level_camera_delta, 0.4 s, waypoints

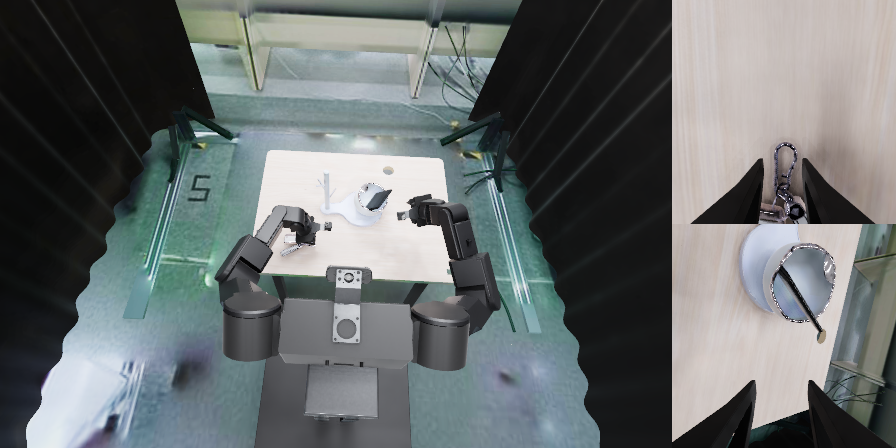R 291 1100 683, -33 76 56, -17 -63 76, 39. L -59 1261 635, 30 95 0, -2 1 -100, 28. Camera 1300, 2 87 49, 100 -2 0

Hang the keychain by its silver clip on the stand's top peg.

R500500500500500500501 L482519501499498501501
